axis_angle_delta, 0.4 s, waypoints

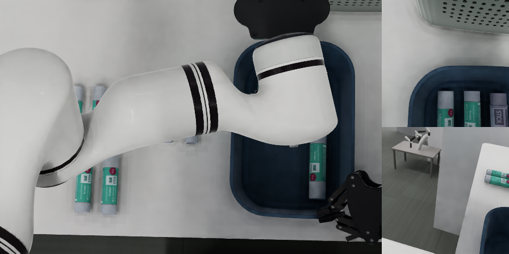R 175 -82 64, -15 81 -57, 95 28 14, 2. L 321 -36 66, 15 -3 -99, -3 -100 2, 30. Camera 140 -2 903, 18 12 -98, 2 -99 -12

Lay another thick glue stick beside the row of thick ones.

right position: 0.0 0.0 0.0; rotation: -0.98 -0.05 -0.17 0.1; gripper: 0.0
left position: 0.8 -0.4 -4.0; rotation: 0.31 -0.45 -0.84 0.2; gripper: 2.9
